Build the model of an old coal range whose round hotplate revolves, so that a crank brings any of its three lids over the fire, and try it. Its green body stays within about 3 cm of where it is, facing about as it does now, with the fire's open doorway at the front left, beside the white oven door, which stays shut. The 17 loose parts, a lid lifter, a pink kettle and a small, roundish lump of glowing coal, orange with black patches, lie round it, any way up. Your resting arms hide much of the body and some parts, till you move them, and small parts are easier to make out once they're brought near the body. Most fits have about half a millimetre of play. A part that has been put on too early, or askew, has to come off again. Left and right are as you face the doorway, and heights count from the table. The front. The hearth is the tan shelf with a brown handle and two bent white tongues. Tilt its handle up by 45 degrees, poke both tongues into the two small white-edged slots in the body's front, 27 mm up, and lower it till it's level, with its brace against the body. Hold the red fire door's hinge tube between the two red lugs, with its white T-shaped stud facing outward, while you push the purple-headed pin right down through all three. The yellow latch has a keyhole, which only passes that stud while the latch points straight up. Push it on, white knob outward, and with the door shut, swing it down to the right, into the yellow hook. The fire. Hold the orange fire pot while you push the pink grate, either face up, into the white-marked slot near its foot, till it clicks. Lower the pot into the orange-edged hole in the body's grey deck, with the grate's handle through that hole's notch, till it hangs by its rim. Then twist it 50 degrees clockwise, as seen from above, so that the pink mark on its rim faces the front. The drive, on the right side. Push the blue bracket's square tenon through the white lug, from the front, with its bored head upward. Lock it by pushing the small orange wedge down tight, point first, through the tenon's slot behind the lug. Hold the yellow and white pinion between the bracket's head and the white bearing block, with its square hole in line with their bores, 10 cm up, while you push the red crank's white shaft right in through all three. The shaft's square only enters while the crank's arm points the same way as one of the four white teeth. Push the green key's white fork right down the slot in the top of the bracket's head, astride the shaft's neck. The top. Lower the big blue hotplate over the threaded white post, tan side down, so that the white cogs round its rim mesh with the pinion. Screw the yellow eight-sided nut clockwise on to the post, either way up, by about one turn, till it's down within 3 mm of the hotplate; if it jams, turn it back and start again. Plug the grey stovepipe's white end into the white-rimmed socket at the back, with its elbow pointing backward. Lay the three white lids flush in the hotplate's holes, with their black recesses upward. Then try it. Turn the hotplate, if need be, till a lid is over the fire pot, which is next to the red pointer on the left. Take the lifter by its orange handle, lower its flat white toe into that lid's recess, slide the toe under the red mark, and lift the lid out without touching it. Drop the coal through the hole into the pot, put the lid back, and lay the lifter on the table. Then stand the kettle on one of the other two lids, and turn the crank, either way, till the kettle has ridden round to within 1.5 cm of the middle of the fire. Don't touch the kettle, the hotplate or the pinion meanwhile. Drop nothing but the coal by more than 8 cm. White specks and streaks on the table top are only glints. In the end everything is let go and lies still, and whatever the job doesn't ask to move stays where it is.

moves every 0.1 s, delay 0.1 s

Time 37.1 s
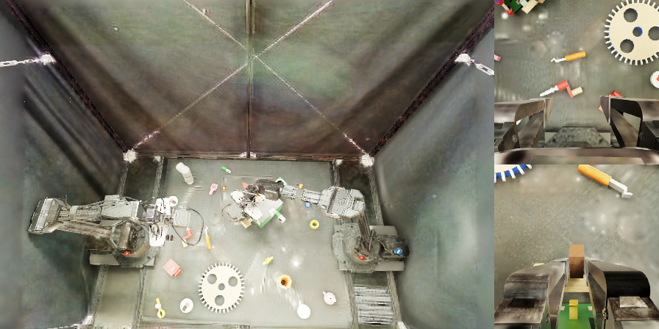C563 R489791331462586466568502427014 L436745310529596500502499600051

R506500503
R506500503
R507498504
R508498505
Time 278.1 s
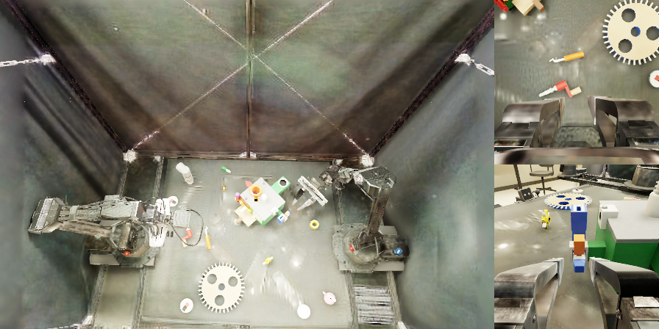C563 R551788344426524438564500423026 L436745310529596499503500600025

hold
hold
hold
hold
R499497499503508498474
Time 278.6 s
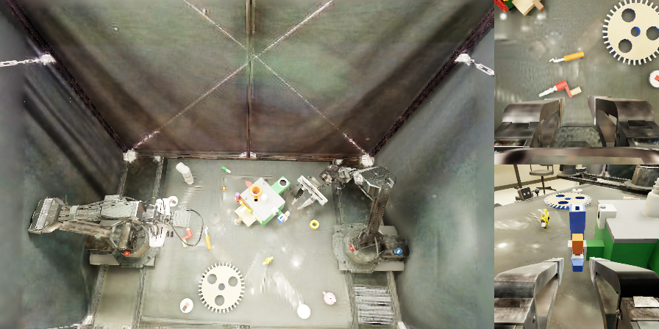C563 R551788345426525438564500423026 L436745310529596499503500600025

R499495499506517496474
R499494499510526493488
R500496501513532491500
R500496500516532491500
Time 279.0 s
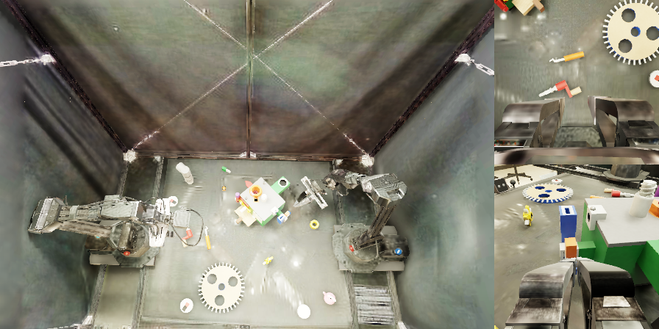C563 R549786345416535457547506412000 L436745310529596499503500600025

R500497499516531491500
R499497497516528491500
R498496497516526492500
R499497496513524493500
